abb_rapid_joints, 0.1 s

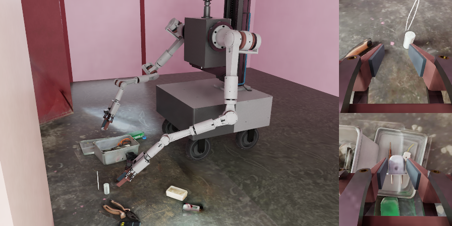R joints 126 -67 -127 -71 29 62 18, 657 -301 138, 50 6 -86, 13 -99 0, 34. L joints -97 -77 120 -70 0 23 -20, 730 331 90, 71 -21 -67, -28 -96 0, 43. Torso joints 31. Base. Camera 1056 1669 955, -39 -86 -34, -91 41 0
T_ROB_R: MoveAbsJ [126.5,-66.6,-127.3,-71.0,28.7,62.4,18.1], vmax, fine, tool0;
T_ROB_R: g_MoveTo 34.0;
T_ROB_L: MoveAbsJ [-97.1,-77.4,120.2,-69.7,0.0,23.3,-19.6], vmax, fine, tool0;
T_ROB_L: g_MoveTo 43.5;
Set_torso [30.6];
Set_base [0.0,0.0,0.0];

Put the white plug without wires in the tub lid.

T_ROB_R: g_MoveTo 0.0;
T_ROB_L: g_MoveTo 44.4;
Set_base [-0.8,-9.0,-1.0];
